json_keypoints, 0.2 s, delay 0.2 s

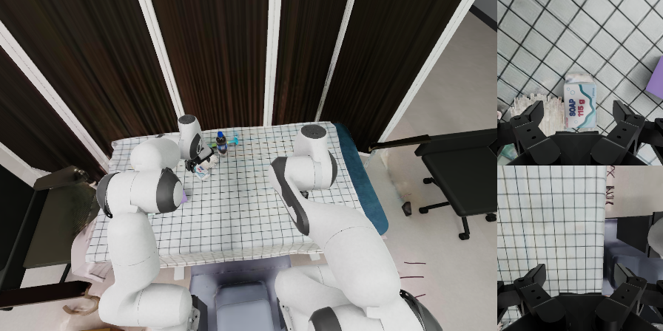R 329 -259 301, -2 1 -100, -100 3 2, 85. L 641 139 89, -1 0 -100, -62 79 0, 85. Camera -135 -48 1167, 57 -4 -82, -10 -99 -2
{"right": {"points": [331.0, -260.0, 421.0, 381.0, -260.2, 299.9, 276.1, -257.5, 302.1]}, "left": {"points": [642.2, 138.8, 208.8, 608.9, 180.0, 89.0, 673.8, 97.5, 88.6]}}

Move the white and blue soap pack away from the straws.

{"left": {"points": [647.8, 135.5, 201.7, 614.5, 176.9, 82.0, 679.4, 94.4, 81.4]}}
